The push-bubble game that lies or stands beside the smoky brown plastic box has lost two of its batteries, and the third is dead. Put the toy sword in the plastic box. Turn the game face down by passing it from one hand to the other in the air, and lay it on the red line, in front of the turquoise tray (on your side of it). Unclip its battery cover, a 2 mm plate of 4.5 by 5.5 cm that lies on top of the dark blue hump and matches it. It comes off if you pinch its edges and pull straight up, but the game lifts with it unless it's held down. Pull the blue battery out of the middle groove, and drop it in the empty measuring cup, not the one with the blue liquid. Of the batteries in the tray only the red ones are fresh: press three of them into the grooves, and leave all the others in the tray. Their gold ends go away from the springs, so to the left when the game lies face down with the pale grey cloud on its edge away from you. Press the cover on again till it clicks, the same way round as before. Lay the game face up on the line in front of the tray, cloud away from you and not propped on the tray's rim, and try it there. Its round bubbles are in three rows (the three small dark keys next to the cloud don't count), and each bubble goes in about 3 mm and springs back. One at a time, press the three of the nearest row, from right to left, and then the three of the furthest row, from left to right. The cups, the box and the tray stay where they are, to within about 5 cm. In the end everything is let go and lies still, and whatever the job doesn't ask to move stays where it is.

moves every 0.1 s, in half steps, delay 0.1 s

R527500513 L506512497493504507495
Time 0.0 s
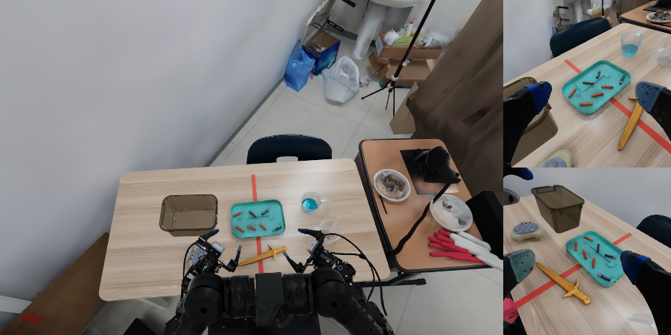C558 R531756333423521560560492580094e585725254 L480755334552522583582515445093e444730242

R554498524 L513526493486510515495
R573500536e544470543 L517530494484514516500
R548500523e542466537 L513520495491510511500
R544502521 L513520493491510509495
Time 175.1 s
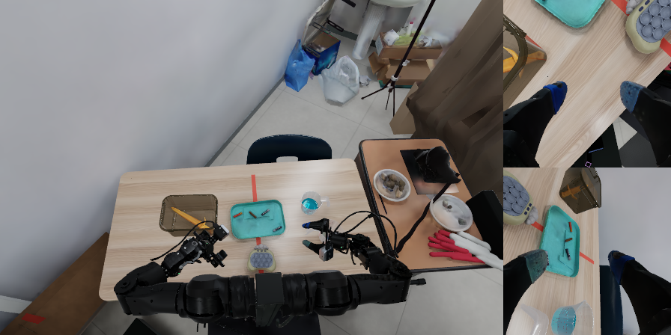C558 R544764342409527532494416554067e599711289 L468775330531590531568502426059e416710280

L494502497
hold
hold
hold
hold
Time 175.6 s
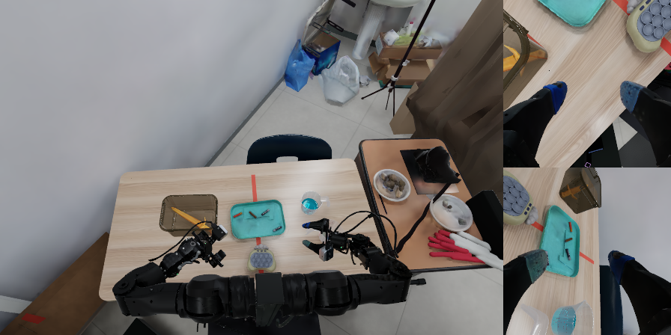C558 R544764342409527532494416554067e599711289 L468775330531590531568502426059e416709280

hold
hold
hold
hold
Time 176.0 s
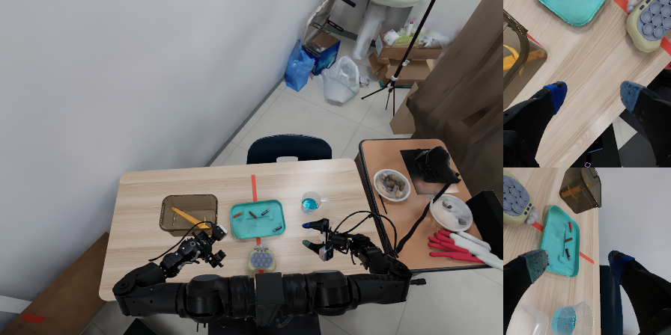C558 R544764342409527532494416554067e599711289 L468775330531590531568501426059e416709280

hold
hold
hold
hold
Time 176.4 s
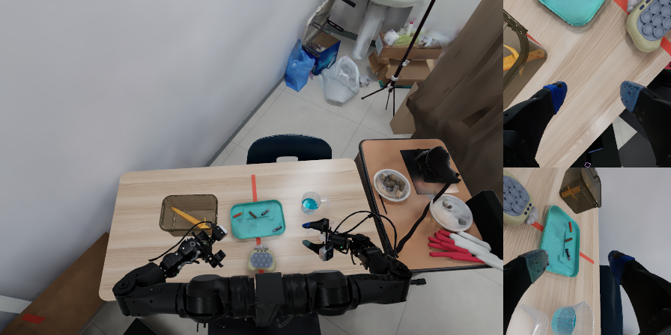C558 R544764342409527532494416554067e599711289 L468775330531590530568501426059e416709280

hold
hold
hold
hold
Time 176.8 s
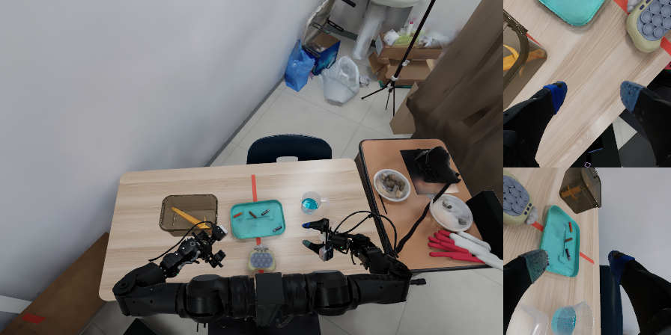C558 R544764342409527532494416554067e599711289 L468775330531590531568501426059e416709280

done
